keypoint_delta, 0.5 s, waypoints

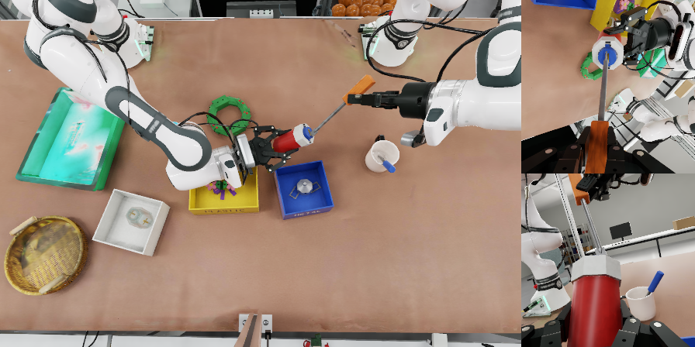R 77 819 378, 94 3 33, 32 23 -92, 53. L 218 654 412, -74 55 39, -68 -61 -41, 21. Camera 1039, -1 95 32, 100 1 0

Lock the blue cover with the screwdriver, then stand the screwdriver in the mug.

R503499496513510462487492535 L500499500515512508486486491
